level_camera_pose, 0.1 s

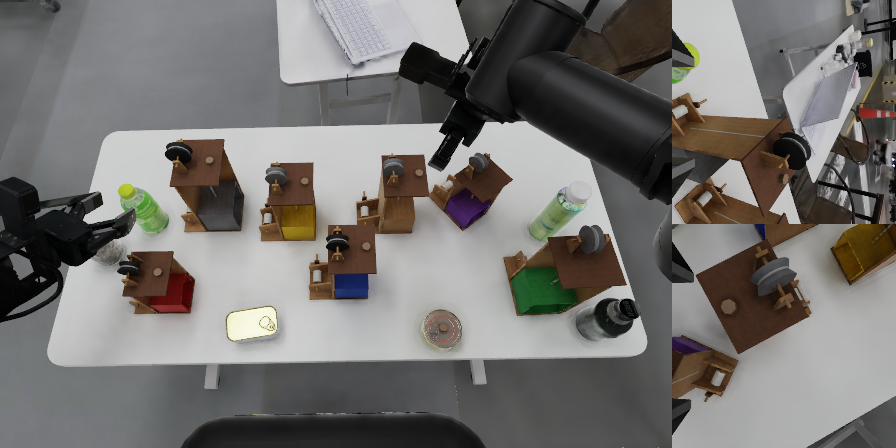R 181 635 451, -14 99 8, 48 0 88, 83. L -397 653 348, 39 46 80, 90 -1 -44, 68. Camera 875, -2 90 43, 100 2 0
R545659363486599508548500588083 L401663337539546580590499456068

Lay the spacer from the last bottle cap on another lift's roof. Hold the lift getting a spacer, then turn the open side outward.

R553661364489599509562500579085 L392665337540547579589500455068
